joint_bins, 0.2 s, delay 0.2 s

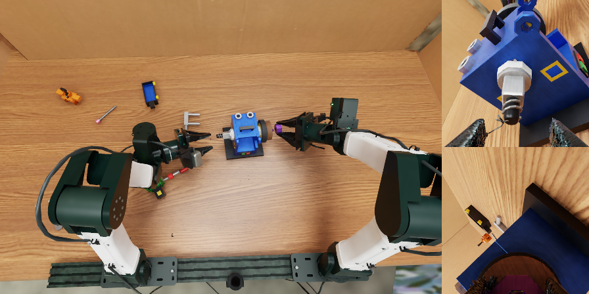R joints -5 107 52 -4 -53 75, 393 -159 89, 40 75 -52, -72 -10 -69, 28. L joints -6 114 35 56 65 65, 350 66 99, 30 -94 -17, -72 -11 -69, 35. Camera 62 39 785, 37 -2 -93, -3 -100 1

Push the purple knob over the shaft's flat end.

128 128 128 128 128 128 0 128 129 129 128 128 128 97
